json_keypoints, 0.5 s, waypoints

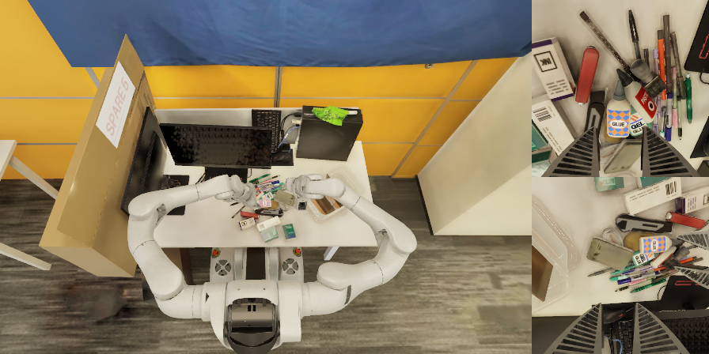R 530 -164 221, 48 15 -86, -5 99 15, 37. L 515 -18 103, 24 -33 -91, 97 11 21, 54. Camera -130 -25 1473, 49 -2 -87, -3 -100 1
{"right": {"points": [472.0, -182.4, 324.6, 531.4, -192.5, 217.0, 528.7, -136.3, 225.3]}, "left": {"points": [486.5, 21.8, 212.5, 551.0, -13.6, 110.8, 479.4, -21.8, 95.0]}}

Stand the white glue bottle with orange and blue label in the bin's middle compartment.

{"right": {"points": [475.9, -182.1, 325.7, 535.2, -191.9, 218.1, 531.1, -136.3, 225.5]}, "left": {"points": [488.3, 16.7, 202.2, 552.3, -19.6, 100.4, 480.9, -26.7, 84.7]}}
